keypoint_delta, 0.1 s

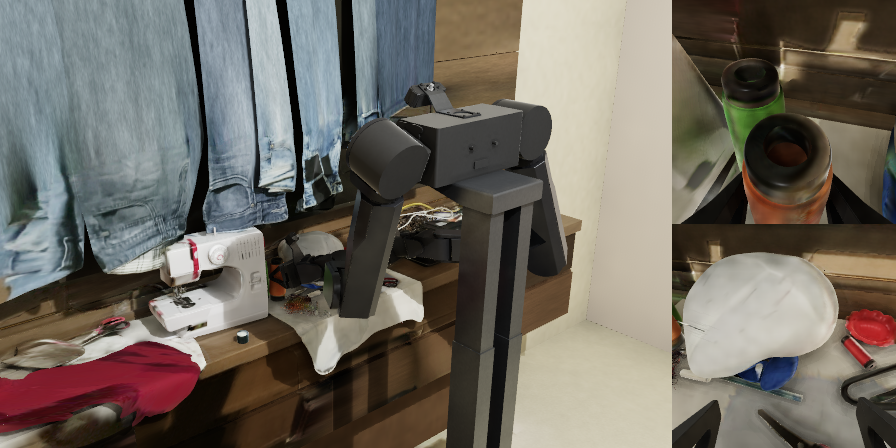R 99 785 1937, -77 34 54, 58 -1 82, 81. L -159 832 1879, -76 35 54, 58 0 81, 43. Camera 906, 0 34 94, 100 0 0

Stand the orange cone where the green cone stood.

R500500500497500496503500504 L500501499490499487509498513
